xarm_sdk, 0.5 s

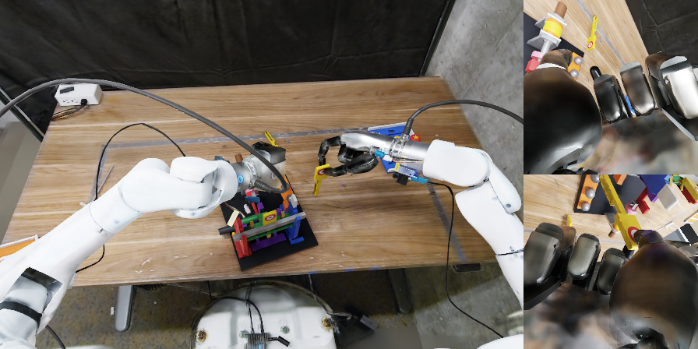R 459 -148 241, -15 72 -68, -99 -16 6, 6, tips -13 -157 234, -14 -170 235, 3 -143 142, 23 -147 143, 40 -148 124. L 485 7 221, 73 21 -65, 28 -96 1, 30, tips -44 147 232, -44 186 232, -19 151 138, 1 153 133, 18 163 120. Camera 34 36 875, 55 -5 -83, -10 -100 0
right.set_servo_cartesian([459.4, -147.8, 241.3, 175.4, 46.9, -84.4])
right.set_gripper_position(53)
right.move_thumb(-13.0, -157.2, 234.1)
right.move_index(-13.8, -170.1, 235.0)
right.move_middle(2.9, -143.3, 141.8)
right.move_ring(22.9, -146.8, 142.8)
right.move_little(39.9, -148.3, 124.4)
left.set_servo_cartesian([484.9, 6.5, 221.2, 179.3, -49.3, 17.0])
left.set_gripper_position(269)
left.move_thumb(-43.6, 147.0, 231.8)
left.move_index(-43.6, 186.2, 231.9)
left.move_middle(-19.4, 150.6, 138.3)
left.move_ring(1.2, 152.5, 133.1)
left.move_little(17.9, 163.5, 120.4)

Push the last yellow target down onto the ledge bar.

right.set_servo_cartesian([459.4, -147.8, 241.1, 175.3, 47.0, -84.5])
right.set_gripper_position(0)
right.move_thumb(-13.1, -156.9, 234.3)
right.move_index(-13.9, -170.2, 235.0)
right.move_middle(2.8, -143.4, 141.7)
right.move_ring(22.9, -146.8, 142.9)
left.set_servo_cartesian([546.7, -24.5, 185.1, 179.4, -44.7, 18.5])
left.set_gripper_position(272)
left.move_middle(-19.3, 150.6, 138.4)
